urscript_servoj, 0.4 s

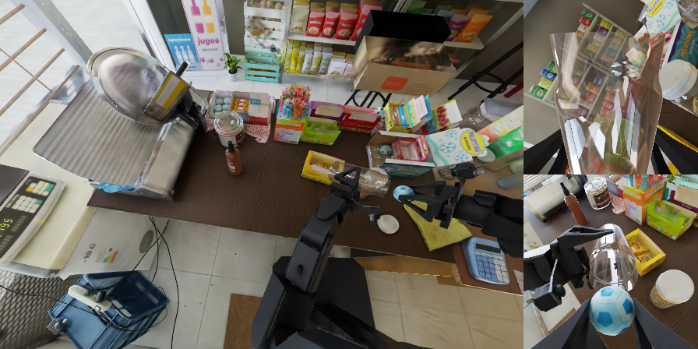R joints -53 26 81 -140 -49 -64 58, 319 14 306, 50 62 -60, 66 -72 -20, 41. L joints -2 -23 -15 116 -37 -21 7, 394 97 238, 76 -65 2, -31 -39 -87, 71. Camera 154 397 755, 43 -1 -90, 1 -100 2
servoj([-0.9285, 0.4545, 1.4098, -2.4440, -0.8541, -1.1099, 1.0073]) # right
rq_move(151) # right
servoj([-0.0377, -0.3936, -0.2555, 2.0187, -0.6409, -0.3689, 0.1226]) # left
rq_move(75) # left

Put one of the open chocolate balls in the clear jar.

servoj([-0.8998, 0.4115, 1.3933, -2.3430, -0.8546, -1.0597, 0.9835]) # right
rq_move(164) # right
rq_move(178) # left
